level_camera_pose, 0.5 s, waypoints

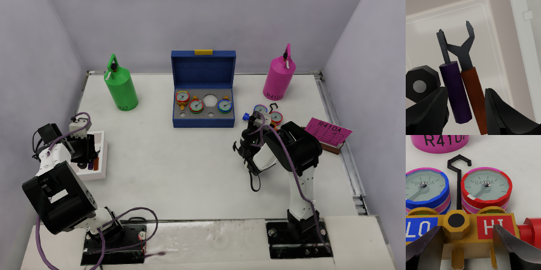R 257 885 594, 53 7 85, 85 -4 -53, 42. L -423 880 451, 11 79 60, 99 -4 -13, 30. Camera 939, 0 85 52, 100 0 0
R564721399553507585585496447042 L394720363511579560599496487030

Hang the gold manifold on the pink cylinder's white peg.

R559715393535527590589460478047 L397688369505576564599506484070
